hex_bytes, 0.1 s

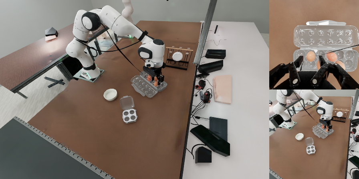R 115 695 667, -1 100 0, -59 0 81, 62. Camera 752, -8 76 65, 99 11 0

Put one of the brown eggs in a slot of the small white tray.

7FF7FF8158008008001DA
